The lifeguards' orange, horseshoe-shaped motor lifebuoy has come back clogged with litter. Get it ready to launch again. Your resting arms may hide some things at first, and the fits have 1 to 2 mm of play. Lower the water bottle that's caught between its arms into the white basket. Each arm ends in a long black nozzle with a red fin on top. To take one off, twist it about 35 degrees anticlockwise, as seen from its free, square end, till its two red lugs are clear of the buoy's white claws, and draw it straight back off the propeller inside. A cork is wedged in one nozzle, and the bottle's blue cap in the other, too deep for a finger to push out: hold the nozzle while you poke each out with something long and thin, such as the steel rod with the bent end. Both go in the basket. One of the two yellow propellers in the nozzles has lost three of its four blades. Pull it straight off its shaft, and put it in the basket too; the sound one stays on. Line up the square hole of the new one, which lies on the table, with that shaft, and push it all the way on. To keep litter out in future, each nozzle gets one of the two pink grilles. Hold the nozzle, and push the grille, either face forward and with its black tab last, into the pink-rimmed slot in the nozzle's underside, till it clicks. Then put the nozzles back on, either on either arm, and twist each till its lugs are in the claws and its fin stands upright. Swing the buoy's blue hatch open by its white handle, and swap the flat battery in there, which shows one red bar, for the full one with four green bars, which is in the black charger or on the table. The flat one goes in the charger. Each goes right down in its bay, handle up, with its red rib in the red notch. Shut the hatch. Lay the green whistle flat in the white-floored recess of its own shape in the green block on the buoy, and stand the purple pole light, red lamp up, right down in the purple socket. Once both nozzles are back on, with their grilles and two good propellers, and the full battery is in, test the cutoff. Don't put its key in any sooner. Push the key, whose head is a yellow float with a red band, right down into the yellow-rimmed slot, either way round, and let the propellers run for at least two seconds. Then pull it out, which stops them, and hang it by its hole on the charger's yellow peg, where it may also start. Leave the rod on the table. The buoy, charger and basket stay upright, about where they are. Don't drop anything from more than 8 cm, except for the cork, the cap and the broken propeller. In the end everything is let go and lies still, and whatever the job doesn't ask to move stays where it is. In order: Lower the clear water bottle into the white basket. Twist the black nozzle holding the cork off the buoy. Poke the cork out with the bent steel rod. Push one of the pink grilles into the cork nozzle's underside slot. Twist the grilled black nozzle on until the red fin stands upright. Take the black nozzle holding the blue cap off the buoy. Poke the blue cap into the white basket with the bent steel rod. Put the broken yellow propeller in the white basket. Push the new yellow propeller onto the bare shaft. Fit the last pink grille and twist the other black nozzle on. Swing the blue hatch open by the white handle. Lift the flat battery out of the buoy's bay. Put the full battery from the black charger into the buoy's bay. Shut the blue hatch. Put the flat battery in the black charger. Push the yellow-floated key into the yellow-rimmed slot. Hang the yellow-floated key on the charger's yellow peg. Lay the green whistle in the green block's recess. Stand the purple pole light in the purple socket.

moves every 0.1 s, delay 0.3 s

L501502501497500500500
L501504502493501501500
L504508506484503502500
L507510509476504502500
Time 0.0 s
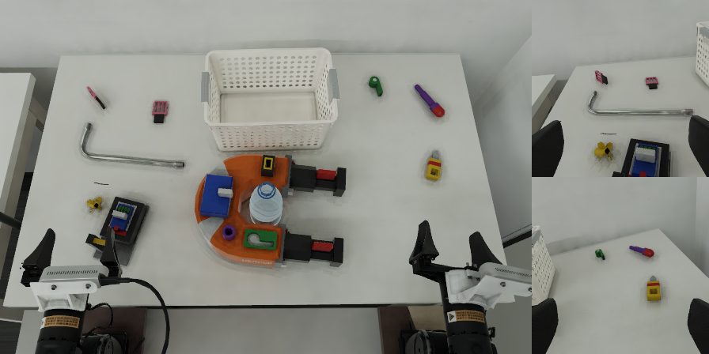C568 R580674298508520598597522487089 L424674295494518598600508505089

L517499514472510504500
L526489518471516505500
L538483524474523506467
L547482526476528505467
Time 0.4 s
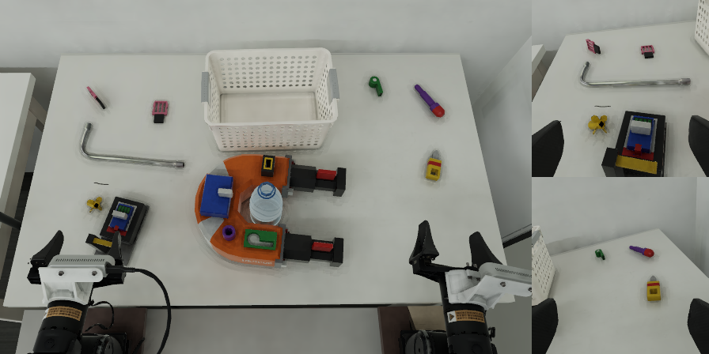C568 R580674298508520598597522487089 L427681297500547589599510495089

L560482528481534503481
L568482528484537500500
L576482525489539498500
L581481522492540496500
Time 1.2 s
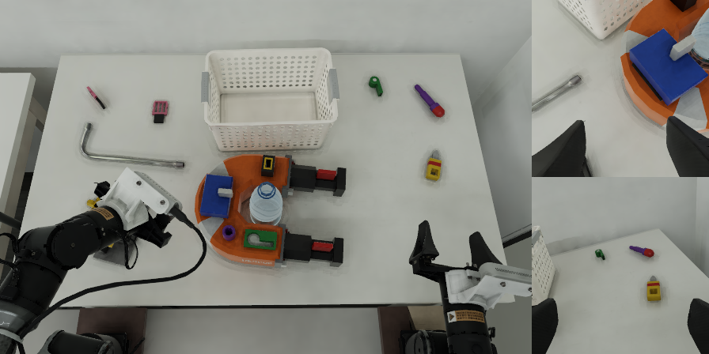C568 R580674298508520598597522487089 L462676312543576549572504430056

L569481495501528489500
L560480491501524489500
L545479489500518490500
L535478488500514491500
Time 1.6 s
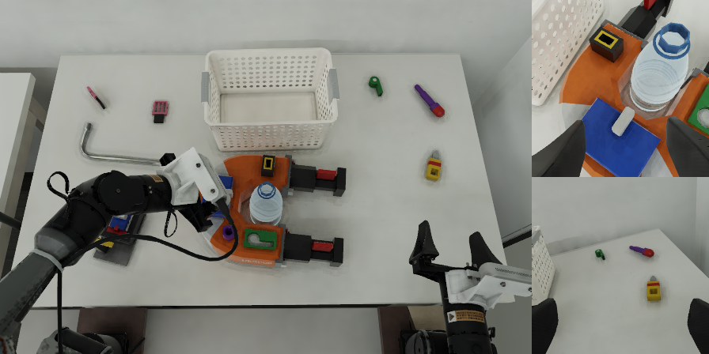C568 R580674298508520598597522487089 L484677317560573531544502410056

L525477488499510492500
L519476488499507492500
L515476488499506492500
L514476488499506492500
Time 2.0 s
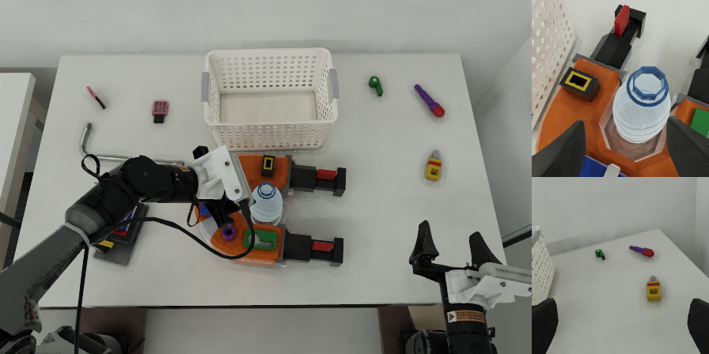C568 R580674298508520598597522487089 L492678318565572525533503406056

L514477488498506493500
L514477487498505493500
L511480488498505494500
L508486489498504496500
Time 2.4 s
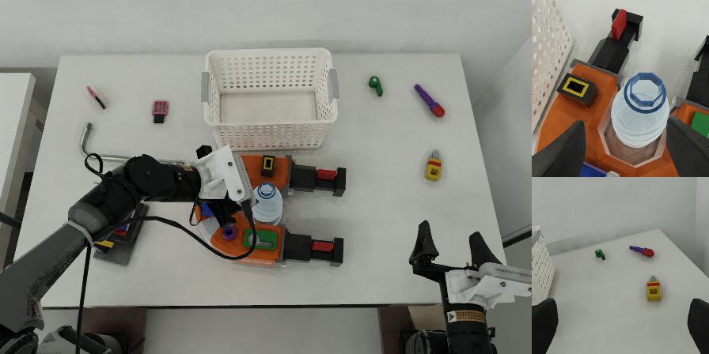C568 R580674298508520598597522487089 L493677318566571525533503405056

L504491493499503497500
L502496496
L501499499
L500500500
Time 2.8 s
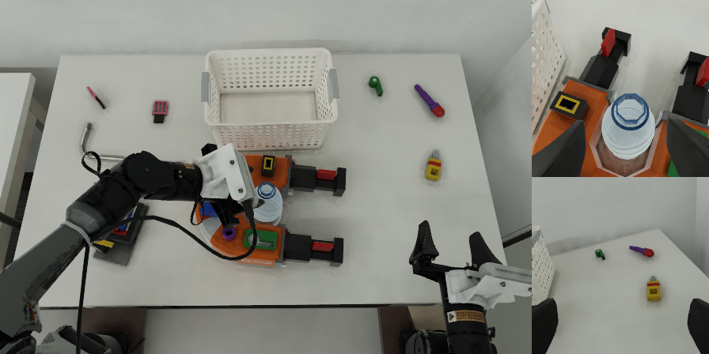C568 R580674298508520598597522487089 L496673316570568521529500404056

hold
hold
L505504501
L510507502
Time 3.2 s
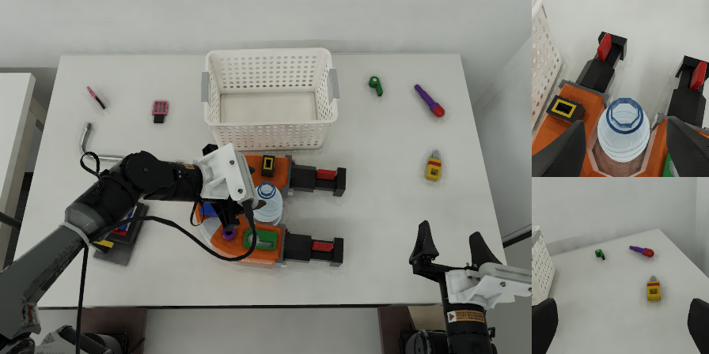C568 R580674298508520598597522487089 L497672315571567521528500404056

L515512504
L517516507
L513514509
L509511508
L505506506
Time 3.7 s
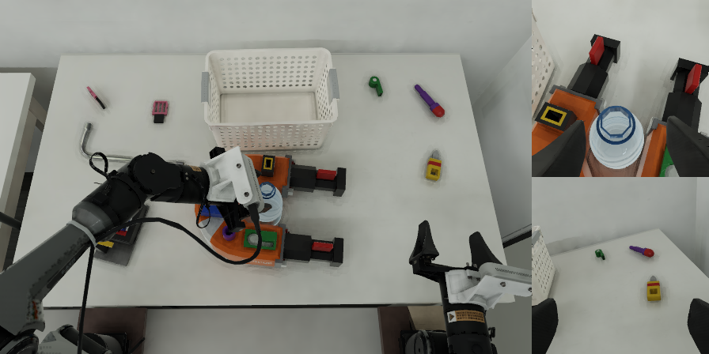C568 R580674298508520598597522487089 L501675315572567519526498404056

L502504504
L501502503
L501502503
L500502503
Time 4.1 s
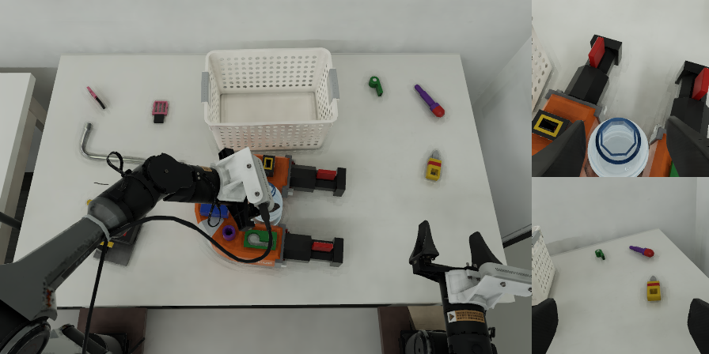C568 R580674298508520598597522487089 L503677316572567519527498404056

L500502503
L500502503
L500502502
hold
hold
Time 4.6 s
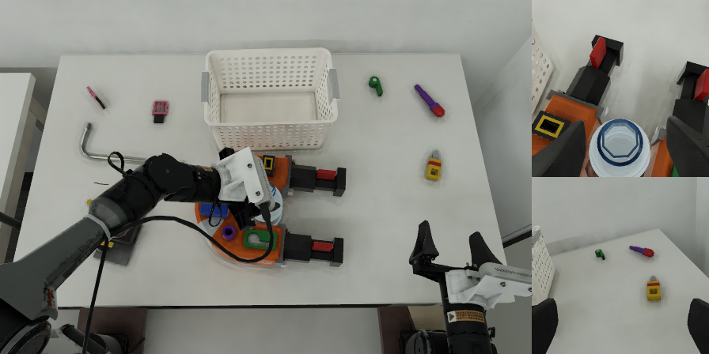C568 R580674298508520598597522487089 L503677316572567520528499404056

hold
hold
L500500500500500500460
L500500500500500500460
L500500500500500500470
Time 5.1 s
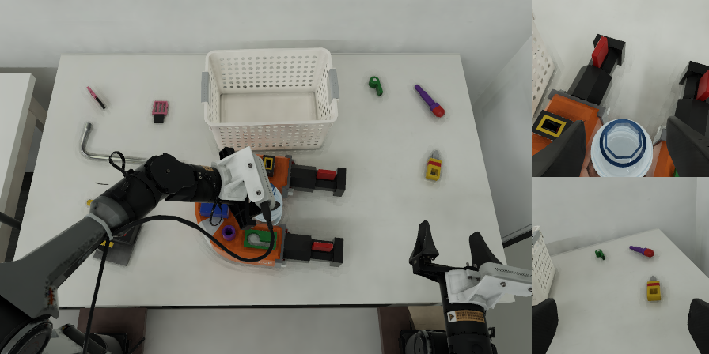C568 R580674298508520598597522487089 L503677317571567520528499404056

L500500500500500500484
L500500500500500500485
L500500500500500500485
hold
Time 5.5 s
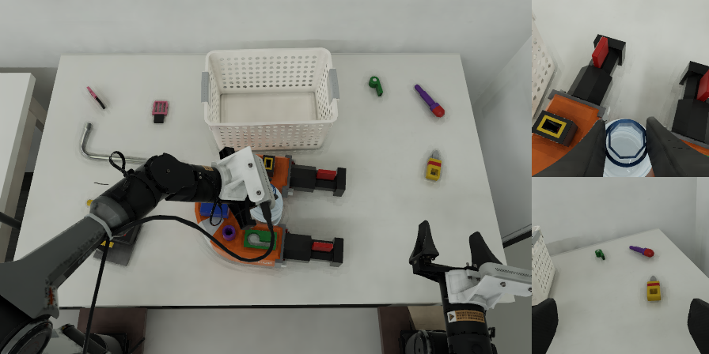C568 R580674298508520598597522487089 L503677317571567520528499404027

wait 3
L500491500
L500482499
L499464499
L500445499
L500438499502500497490
L499438499503499496490
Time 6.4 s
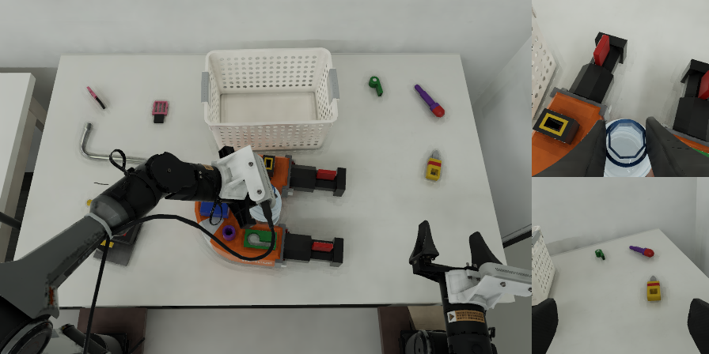C568 R580674298508520598597522487089 L502676317569569519528499404027

L499452500503498496490
L498463501502497497490
L498467506503496496490
L497466510505495495490
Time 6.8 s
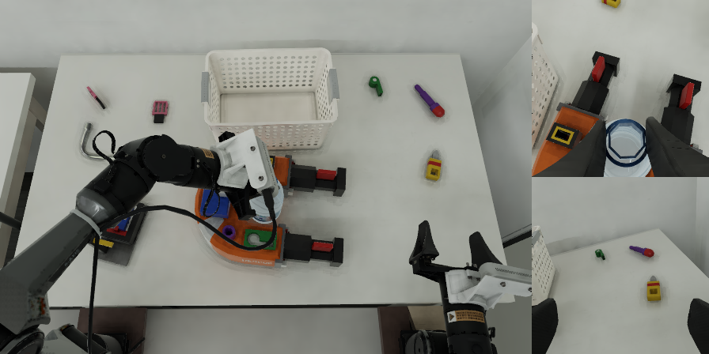C568 R580674298508520598597522487089 L503661316570569517525498403027

L495455517507492494490
L493446523509489493490
L492440530510487492490
L490439533510486492490
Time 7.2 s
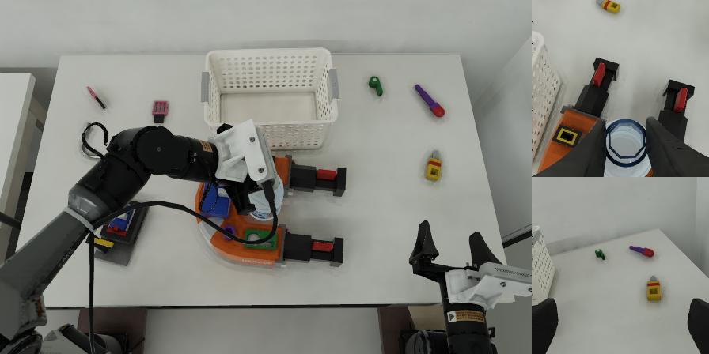C568 R580674298508520598597522487089 L503656317570570518526498404027

L489441539510485493490
L487445544509483493490
L484447555508480493490
L481446563508478492490
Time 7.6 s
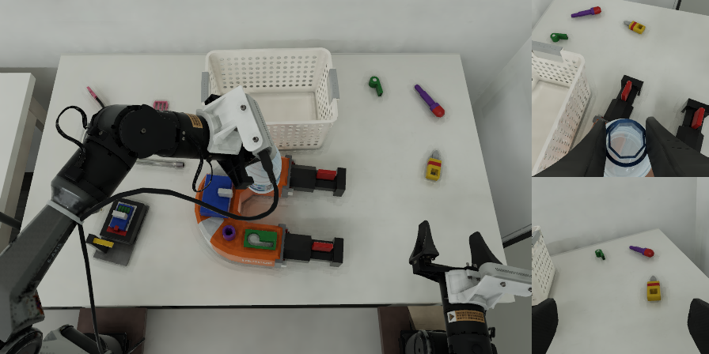C568 R580674298508520598597522487089 L500642326569566530537504407027

L478450573507474492490
L475455579507472492490
L474473579504471494490
L473487576502470495490
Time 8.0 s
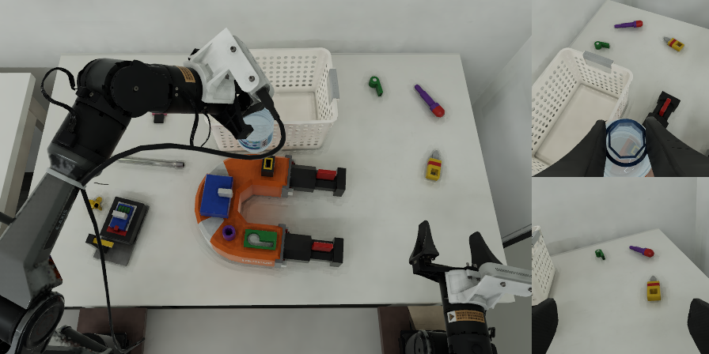C568 R580674298508520598597522487089 L496633344563565543554504416027

L478499558501475495490
L482503542502479496490
L488506525506486496490
L492506516511491495490
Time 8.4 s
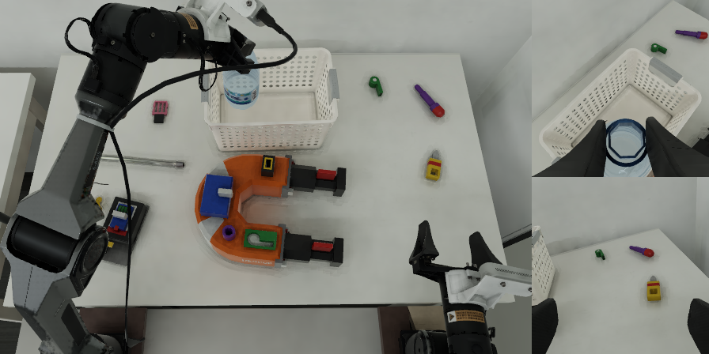C568 R580674298508520598597522487089 L489640368547571553576498435027

L495508512515494495490
L497507511517496495490
L498504512518497494490
L499503513518497494490
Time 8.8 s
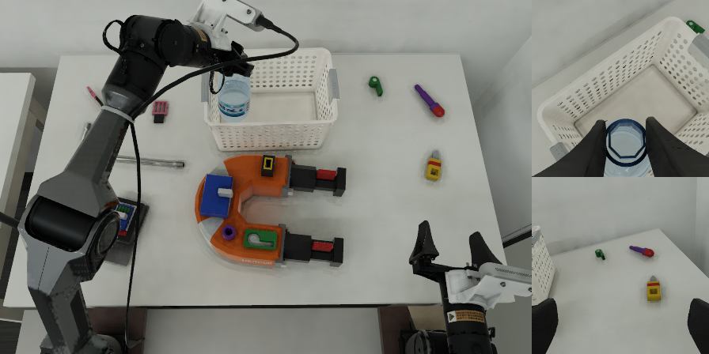C568 R580674298508520598597522487089 L486661371540577550582494443027

L499496514518497495490
L498490514517497496490
L497490513514497497490
L496493510511498499490
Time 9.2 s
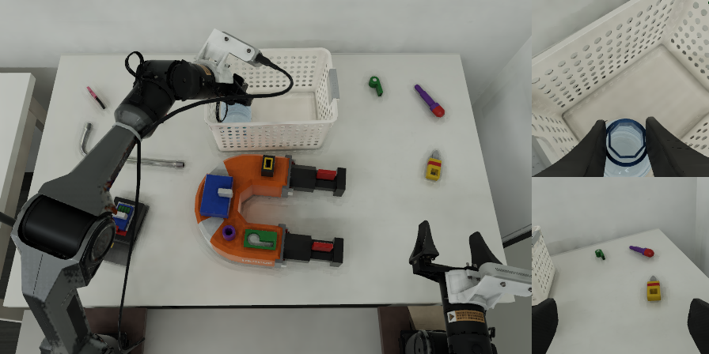C568 R580674298508520598597522487089 L487676371542574553582494443027

L495492508509498500490
L495492507508498501490
L494492506507498501490
L494492505506498501490
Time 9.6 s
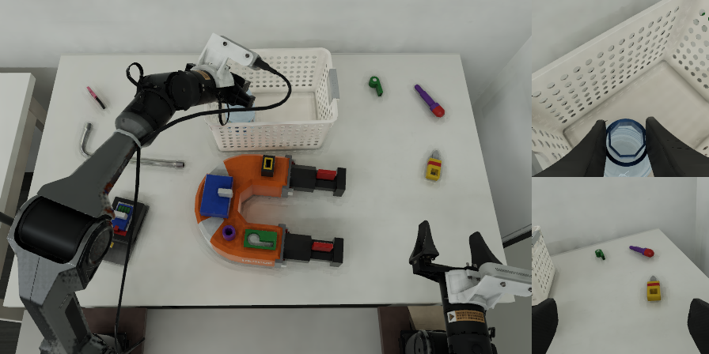C568 R580674298508520598597522487089 L488676373544568558582495443026

L494492505506498501490
L494492505506498501490
L494492505506498501490
L494492505505498501490
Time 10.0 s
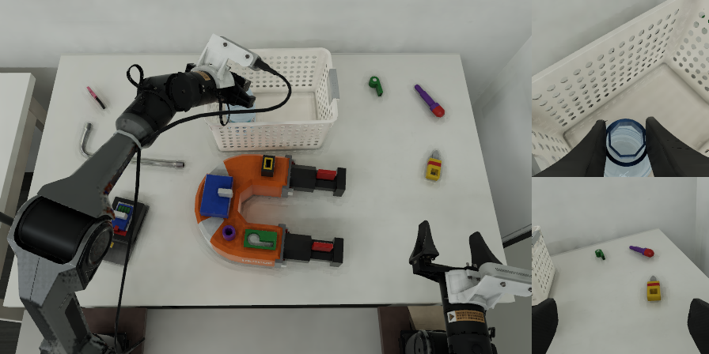C568 R580674298508520598597522487089 L488676373544568559582495443026

L495492505504499501490
L496493504503500501490
L497493503503500501490
L497494503
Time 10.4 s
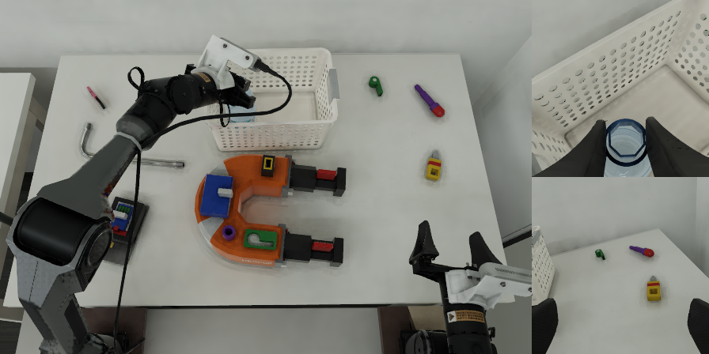C568 R580674298508520598597522487089 L488676373543567561583497444026

L497494502
L498494502
L499495501
L499495501
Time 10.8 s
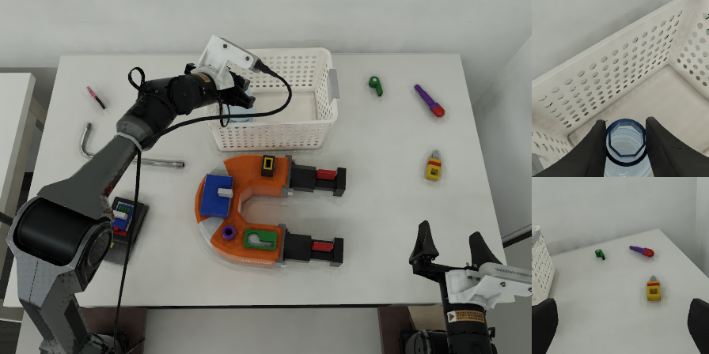C568 R580674298508520598597522487089 L487676374543566561583498444026

L499496501
L500496501
L500496501
L501496500
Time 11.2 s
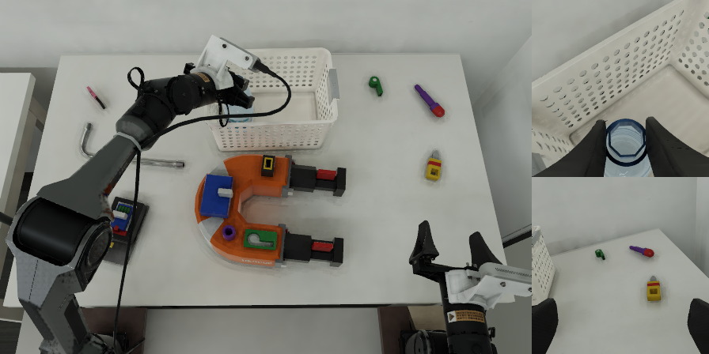C568 R580674298508520598597522487089 L487676374543566561583499444026

L501496500
L501497500
L501497500
L501497500
L501497500
L501497500
L501498500
R500494502498500499500 L501500500500500500526
R500489504496499498500 L501502499499500500526
R499472511492498495500 L501503499499500500518
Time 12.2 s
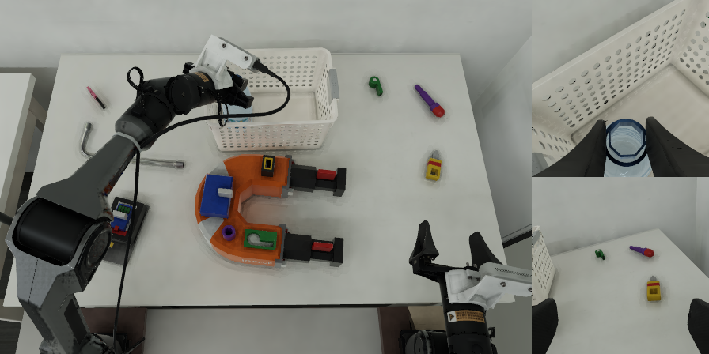C568 R580674298508520598597522487089 L487676374542566562583499444026

R499458516489497492500 L501508498
R497447526487495487500 L499505494497501501500
R495444533486492483500 L497499491497501501500
R488452543485487478475 L489487484497502504500
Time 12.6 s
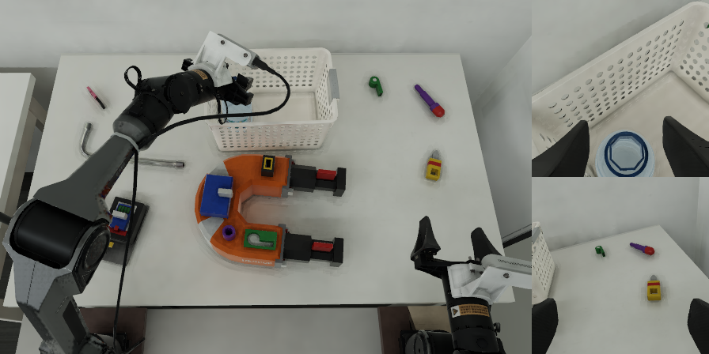C568 R579667301507528596597519487089 L487673375543564564583500444051

R482460549484484475475 L483480477497504507500
R474478551483480473488 L468490475498511518500
R469492550482477472500 L456503477500516528500
R464508543483475472500 L441523478498520535478
